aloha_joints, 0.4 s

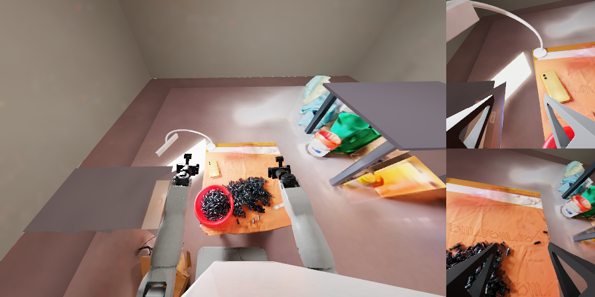R joints 5 -9 1 97 1 -41 0, 596 -293 201, 77 -9 -63, 2 -98 17, 89. L joints -5 8 0 -98 -1 39 -1, 607 289 224, 81 9 -58, 1 -99 -15, 89. Torso joints -345. Base. Camera 160 60 938, 64 1 -77, 0 -100 0
[-0.086, 0.136, 0.006, -1.709, -0.011, 0.685, -0.014, 0.99, 0.094, -0.163, 0.010, 1.685, 0.014, -0.719, -0.004, 0.99, -0.345, 0.000, 0.000, 0.000]

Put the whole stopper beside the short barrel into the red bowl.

[-0.086, 0.136, 0.006, -1.709, -0.011, 0.685, -0.014, 0.99, 0.094, -0.163, 0.010, 1.685, 0.014, -0.719, -0.004, 0.99, -0.345, 0.019, 0.006, 0.000]
